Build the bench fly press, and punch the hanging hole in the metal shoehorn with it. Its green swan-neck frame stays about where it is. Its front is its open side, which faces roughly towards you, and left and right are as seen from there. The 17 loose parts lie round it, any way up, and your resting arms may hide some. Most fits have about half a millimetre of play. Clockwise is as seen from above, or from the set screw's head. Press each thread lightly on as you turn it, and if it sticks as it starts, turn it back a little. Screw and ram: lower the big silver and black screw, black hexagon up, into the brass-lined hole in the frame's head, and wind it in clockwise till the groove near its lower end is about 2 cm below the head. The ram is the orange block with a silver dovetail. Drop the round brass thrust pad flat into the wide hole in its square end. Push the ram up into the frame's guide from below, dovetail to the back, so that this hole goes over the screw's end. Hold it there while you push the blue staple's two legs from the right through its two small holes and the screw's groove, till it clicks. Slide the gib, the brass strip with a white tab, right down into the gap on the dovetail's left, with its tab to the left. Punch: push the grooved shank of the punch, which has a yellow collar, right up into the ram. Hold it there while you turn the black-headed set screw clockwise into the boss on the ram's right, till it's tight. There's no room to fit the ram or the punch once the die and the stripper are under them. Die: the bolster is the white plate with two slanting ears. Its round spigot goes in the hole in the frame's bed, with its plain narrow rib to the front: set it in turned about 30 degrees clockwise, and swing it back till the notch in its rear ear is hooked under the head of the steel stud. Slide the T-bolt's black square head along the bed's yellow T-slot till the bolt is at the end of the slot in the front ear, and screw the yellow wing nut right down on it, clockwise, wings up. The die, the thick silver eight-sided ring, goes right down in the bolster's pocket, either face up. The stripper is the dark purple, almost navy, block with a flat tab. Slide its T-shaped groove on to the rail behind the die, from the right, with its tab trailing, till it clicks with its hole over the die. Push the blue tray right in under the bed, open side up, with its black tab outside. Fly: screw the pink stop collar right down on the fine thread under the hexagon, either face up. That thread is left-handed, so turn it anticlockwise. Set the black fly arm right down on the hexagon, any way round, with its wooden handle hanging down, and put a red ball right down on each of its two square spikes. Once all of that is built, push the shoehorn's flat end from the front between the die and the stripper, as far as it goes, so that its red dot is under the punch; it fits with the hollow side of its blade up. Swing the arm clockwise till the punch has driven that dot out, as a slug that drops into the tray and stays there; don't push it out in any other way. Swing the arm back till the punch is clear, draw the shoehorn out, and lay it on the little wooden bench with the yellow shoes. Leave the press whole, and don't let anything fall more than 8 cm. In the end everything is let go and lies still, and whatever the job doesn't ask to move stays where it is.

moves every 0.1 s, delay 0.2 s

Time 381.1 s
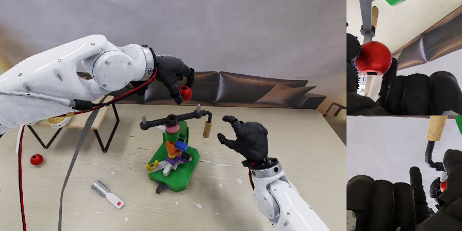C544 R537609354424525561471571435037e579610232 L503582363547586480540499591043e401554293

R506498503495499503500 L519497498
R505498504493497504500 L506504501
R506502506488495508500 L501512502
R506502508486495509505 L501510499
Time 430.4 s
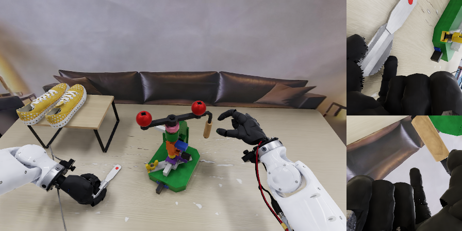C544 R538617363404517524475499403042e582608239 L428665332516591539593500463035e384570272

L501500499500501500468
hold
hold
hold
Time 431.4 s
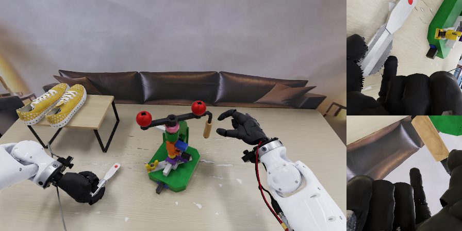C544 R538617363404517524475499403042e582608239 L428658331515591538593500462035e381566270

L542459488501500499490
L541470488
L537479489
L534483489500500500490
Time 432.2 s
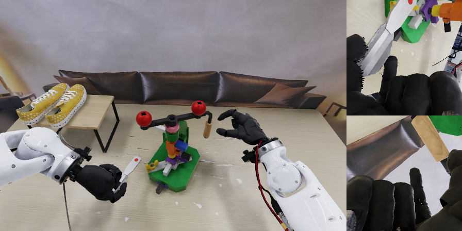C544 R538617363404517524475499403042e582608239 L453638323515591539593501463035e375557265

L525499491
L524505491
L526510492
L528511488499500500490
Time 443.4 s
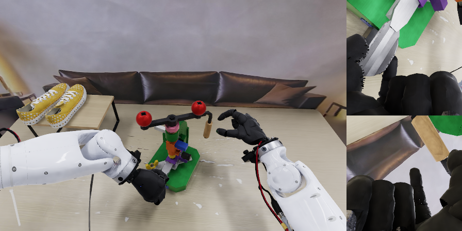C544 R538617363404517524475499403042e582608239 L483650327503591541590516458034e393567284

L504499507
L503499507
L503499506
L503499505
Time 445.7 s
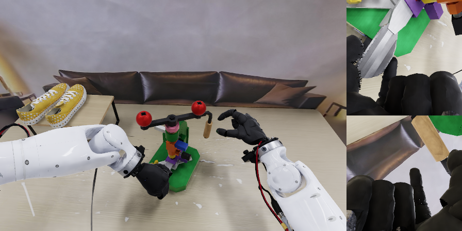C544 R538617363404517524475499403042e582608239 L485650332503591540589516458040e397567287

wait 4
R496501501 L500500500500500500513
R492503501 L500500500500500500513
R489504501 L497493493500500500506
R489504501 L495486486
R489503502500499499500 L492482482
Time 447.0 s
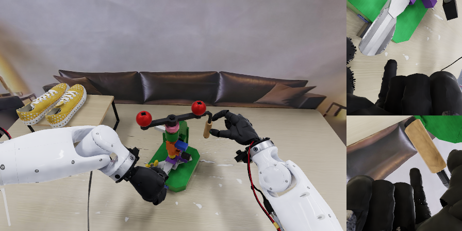C544 R532618364404518524476500403042e579609240 L483644325503591541590515458051e391564282

R494502501 L481500479504502494500
R493502501 L481498479506502492500
R492503500 L479501479504501493500
R496502501 L488502486502500496500
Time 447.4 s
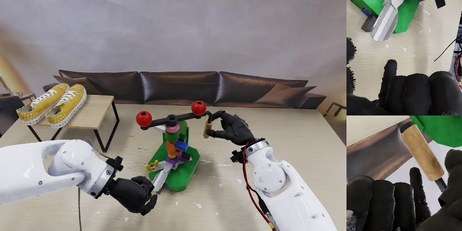C544 R529620364404518524476500403039e578609241 L474641317517584551589509456051e380561270

R498501501 L490501489502500497500
L490500489503501496500
L489501489502501497500
L491501490501500497500
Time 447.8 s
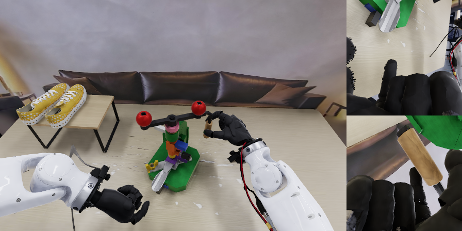C544 R528620364404518524476500403039e577610241 L470640313523581555590505456051e375560263

L493501491501500498500
L493502492501500498500
L494500493501500498500
L493501492501500498500
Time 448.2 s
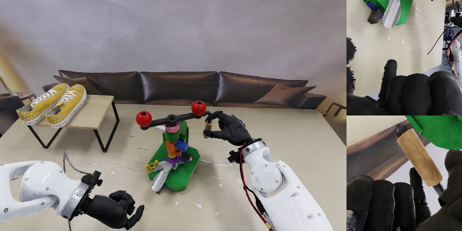C544 R527620364404518524476500403039e577610241 L466640310527577557589502455051e373559258

L495501493
R500500500500500500462 L497502495
R500500500500500500462 L499501497
R500500500500500500482 L499501498
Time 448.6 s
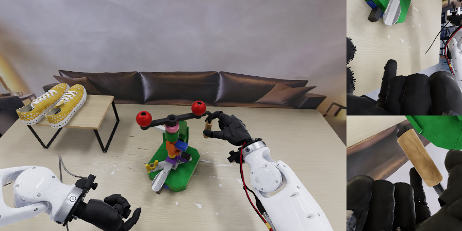C544 R527620364404518524476500403030e577610241 L464640308529576558589501455051e372558256

R500500500500500500482 L499501498
R500500500500500500482
hold
R500500500
R500500500
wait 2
L504508511
L509516521
L511518525
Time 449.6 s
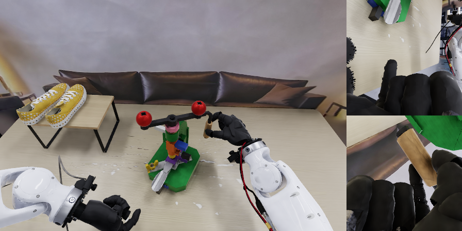C544 R527620364404518524476500403022e577610241 L464641308529576558589501455051e372558256

R500500500 L510516523
L507512518
L506509514
L506507513
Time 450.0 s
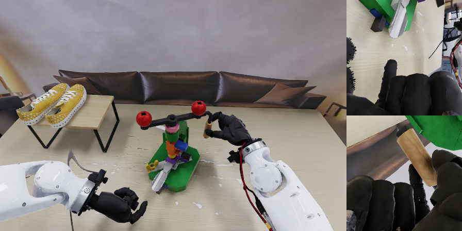C544 R527620364404518524476500403022e577610241 L468647316529576558589501455051e377563264

L506505512
L505504510
R501500500 L503503507
R501500500 L503502506
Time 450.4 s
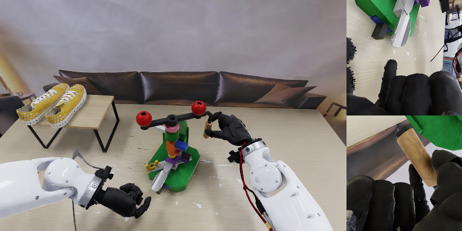C544 R527620364404518524476500403022e577610241 L469650320529576558589501455051e380566268

R500500500 L504501507
L505500508
L504500509
L503500507
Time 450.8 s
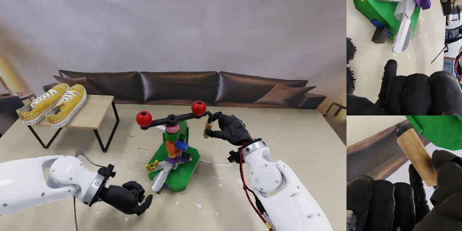C544 R527620364404518524476500403022e577610241 L470651323529576558589501455051e381567270

L502499504
L501498502
L501498502
L501498502
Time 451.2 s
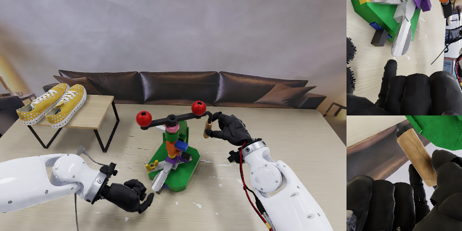C544 R527620364404518524476500403022e577610241 L471652324529576558589501455051e382567271

L501498502
L501498502
L501499501
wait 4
L501500502
L502499503
L502499504
L502500504
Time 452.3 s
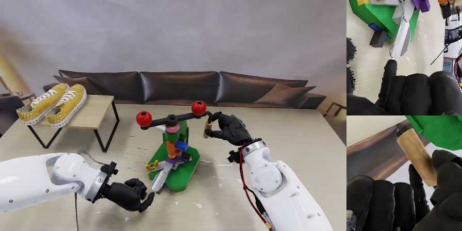C544 R527620364404518524476500403022e577610241 L472651325529576558589501455051e383568271

L501500503
L500500500
hold
hold
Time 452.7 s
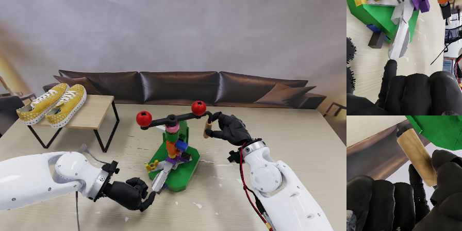C544 R527620364404518524476500403022e577610241 L473651325529576558589501454051e383568272

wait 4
L500500501
L501500502
hold
hold
R503501488500498500490 L496499491
R506501477500497500490 L490497481
R505501472500496500490 L486493471
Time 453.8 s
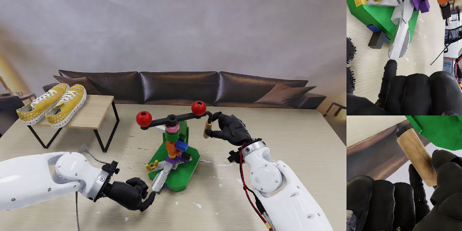C544 R527620364404518523476500403022e577610240 L472651325529576559589501455051e382567271

R503501472500496500490 L486489467
R502501482 L491492477
R500501482500498500490 L490491477
R499501477500498500490 L487488472
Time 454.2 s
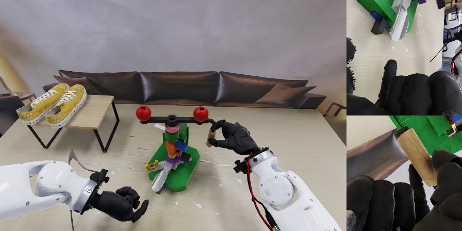C544 R529620354403517519481500402022e581608233 L467647316529576559589501455052e377563264

R499501482 L490492478
R496501481499498500490 L497497490
R494501476500497500490 L500500496
R491501473500496500490 L500501498
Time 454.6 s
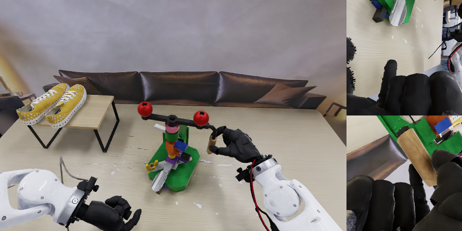C544 R528621348403517517483500401022e583607228 L464644308529576559589501455052e373559257

R489502474500496500490 L500501498
R486502475500496500490 L500501498
R484502475499496500490 L500501498
R481502476499495500490 L500501498
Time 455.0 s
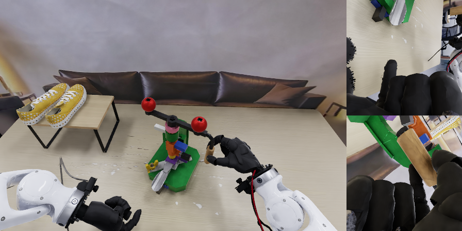C544 R524621337402517512488501401022e585606221 L464644308529576559589501455052e372559257

R479502478500495500490 L500501498
R477503480500495500490 L500501498
R476503481499495500490
R474502483499495500490
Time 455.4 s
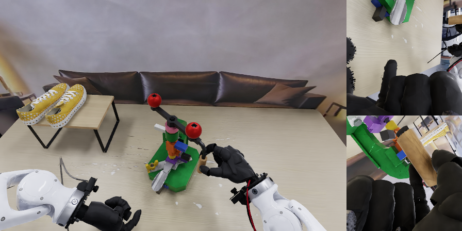C544 R517621329402517506494501400021e585605217 L464644308529576559589501455052e372559257

R473502486499495500490
R471503488499495500490
R471502491499495500490
R471502494499497500490
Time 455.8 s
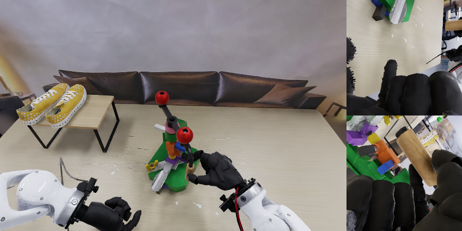C544 R508621323401517500500501400021e583605216 L464644308529576558589501455052e372559257

R471502496
R471502499
R471502501
R471501504
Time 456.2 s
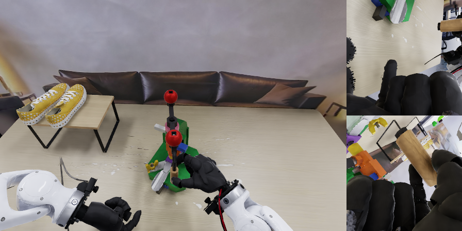C544 R496622321402517496504500400021e578608217 L464644308529576558589501455052e372559257

R472501506
R473502509500501500490
R474502511500503500490
R475501514500505500490
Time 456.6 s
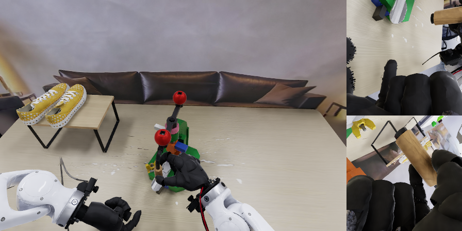C544 R484622323402517496504500400021e571612221 L464644308529576558589501455052e372559257

R476501516500506500490
R480501515500506501490
R484501514499505501490
R488501512499504500490
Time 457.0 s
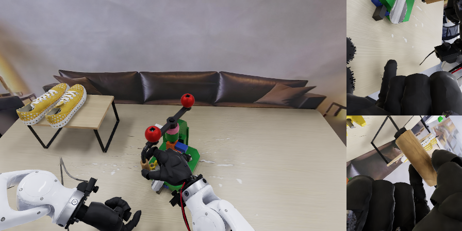C544 R475622328402518502498501400021e563614224 L464644308529576558589501455052e372559257

R491501510
R500501500
R508500492500498500490
R519500484500494500490
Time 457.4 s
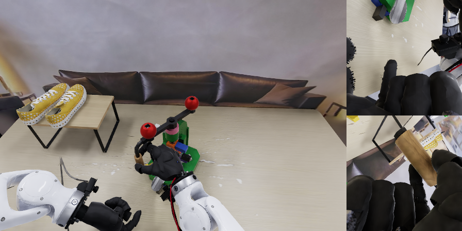C544 R470623333402517508492500400021e557616227 L464644308529576558589501455052e372559257

R526500479500492500490
R530500481500493499490
R532500484500494499490
R534500487500497499490
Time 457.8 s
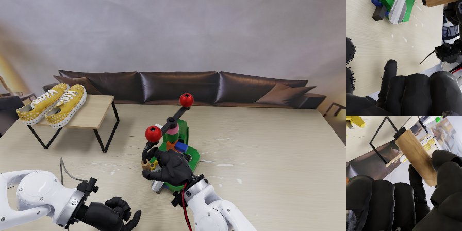C544 R478622326401517499501500400021e565614223 L464644308529576558589501455052e372559257

R535501490
R536500494
R536501497
R536501502500501499490
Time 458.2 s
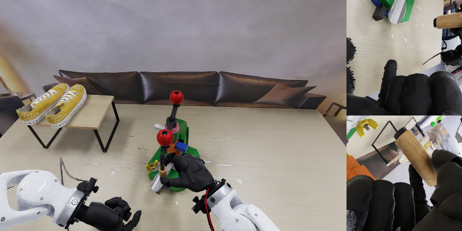C544 R491622321402517495505500400021e576610219 L464644308529576558589501455052e372559257

R536501505500503499490
R536501509500505499490
R535501512500506499490
R533501516500506499490
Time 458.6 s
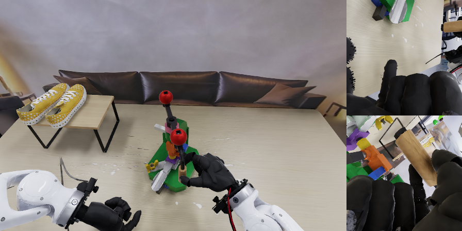C544 R505621322401517498502500400021e583606217 L464644308529576558589501455052e372559257

R531501519500506499490
R529501523500506499490
R528501526500506500490
R524500529500505500490
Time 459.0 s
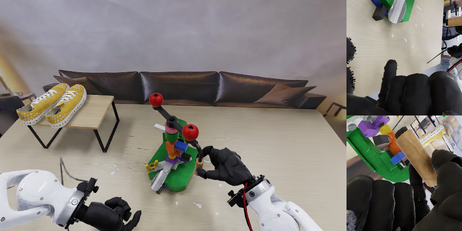C544 R517621329402517506494500400021e586604218 L464644308529576558589501455052e372559257

R521500531500505499490
R517500533499505499490
R514500534499505500490
R509500535500505500490e488508523
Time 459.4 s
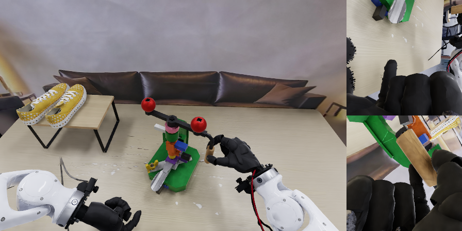C544 R526621340402517513487500401021e586605224 L464644308529576558589501455052e372559257

R506500535500505500490
R502500533500504500490
R499500528500503500490
R498500523499503499490
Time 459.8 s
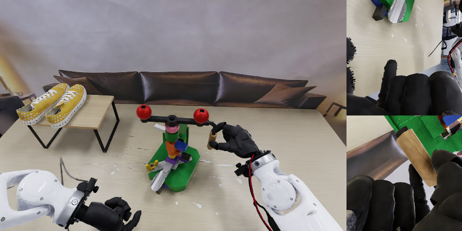C544 R529620354403517519481500402021e582608232 L464644308529576558589501455052e372559257

R498501513
R497501509
R496502510
R496502510500501500490
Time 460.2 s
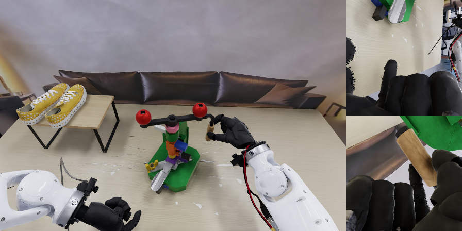C544 R528620361404517522478500403021e579609239 L464644308529576558589501455052e372559257

R496502508
R496502507
R496502507
R496502507499501500490
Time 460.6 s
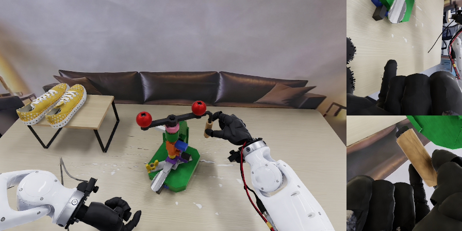C544 R527620365404517523476501403021e577609242 L464644308529576558589501455052e372559257

R497502506
R498502503
R499502501
R499502500
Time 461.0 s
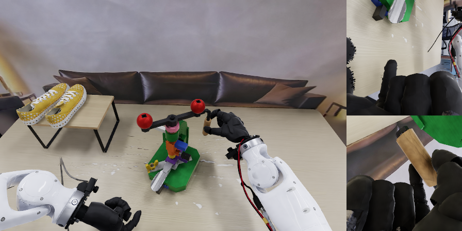C544 R526620367404517524476500403021e576609244 L464644308529576558589501455052e372559257

R499502500
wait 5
R500501499500500500528 L510500510501501500500
R500501499500500500528 L519501521
R500501500500500500519 L525499528502500498500
R500497501 L524499529
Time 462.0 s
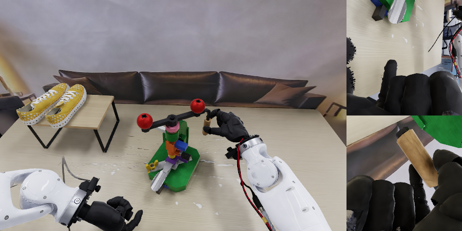C544 R526620368405517524475500403032e576609244 L466644309529576558589501454052e374560259

R510494498 L523500528
R521492496 L524499528502501499500
R529490494 L523500526
R530489492 L521502525
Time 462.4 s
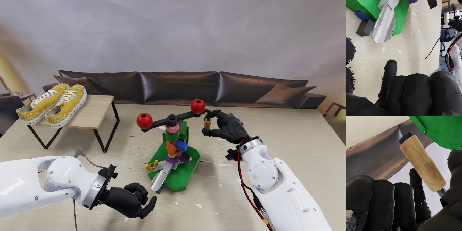C544 R528621367404518523476499403043e577609243 L475645320530575559589500454052e380565268

R529488487 L514506519
R529488483 L508508514
R529488479 L505511510500500499496
R529488478 L505512509
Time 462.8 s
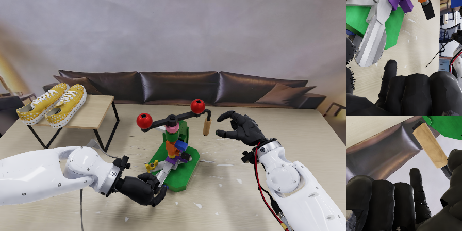C544 R539619362405518524476499403043e583607239 L482647328531574560589500454052e386569275

R518491487 L503508506
R515492489 L502502503
R516490487
R518490487
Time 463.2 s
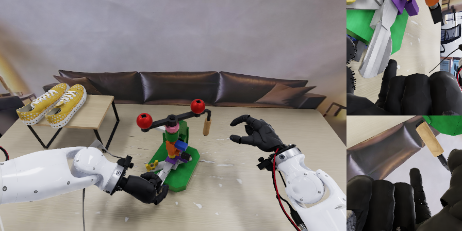C544 R548617356405518524475499403043e589604231 L483650330532574559589500454051e389571278

R510492492
R508492494 L501499501500500500460
R509491493 L501499501500500500460
R510492493 L501499501501500500468
